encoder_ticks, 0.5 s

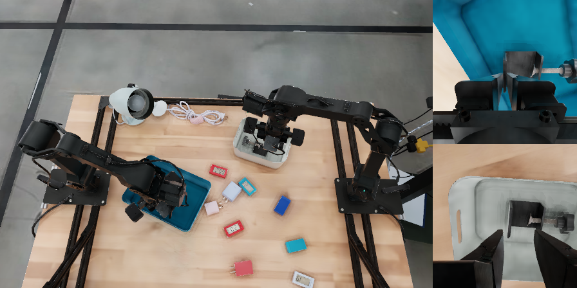R joints -23 105 85 -71 0 -100, 138 -152 137, -1 0 -100, 25 97 0, 25. L joints -13 91 54 -53 1 32, -64 210 75, -1 0 -100, 70 -72 0, 4. Camera -302 10 1039, 42 2 -91, 3 -100 0
1788,3239,3014,1243,2043,913,25,1899,3078,2666,1445,2055,2409,4

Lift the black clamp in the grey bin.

1750,3240,2975,1270,2049,940,25,1899,3112,2618,1529,2055,2411,0
